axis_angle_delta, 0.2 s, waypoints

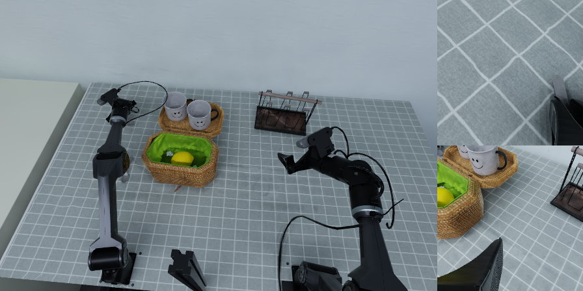R 321 -223 271, 67 46 -58, 56 -83 0, 99. L 622 481 15, 47 39 -79, 72 -68 9, 9. Camera -96 -22 911, 54 4 -84, 8 -100 1

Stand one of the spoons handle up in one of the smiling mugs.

right position: 0.0 0.0 -0.1; rotation: 0.74 0.45 -0.50 0.6; gripper: 10.0
left position: 0.1 -0.4 0.7; rotation: -0.23 -0.27 -0.93 1.5; gripper: 0.0
